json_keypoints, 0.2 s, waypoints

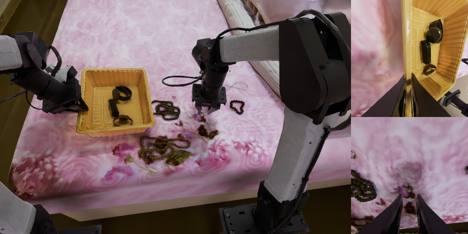R 343 -170 33, 4 1 -100, -20 -98 -2, 30. L 346 206 79, 18 -39 -90, 7 -91 40, 11. Camera -69 21 561, 59 -14 -79, -14 -99 7
{"right": {"points": [338.6, -170.8, 153.4, 348.4, -145.5, 33.9, 338.3, -194.1, 33.1]}, "left": {"points": [324.3, 252.4, 187.6, 347.3, 191.9, 85.4, 345.2, 220.4, 72.8]}}

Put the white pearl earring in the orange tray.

{"right": {"points": [342.1, -169.2, 143.6, 348.8, -144.7, 23.8, 338.8, -192.7, 23.5]}, "left": {"points": [324.2, 252.5, 187.6, 347.2, 193.7, 84.7, 345.3, 218.6, 73.7]}}
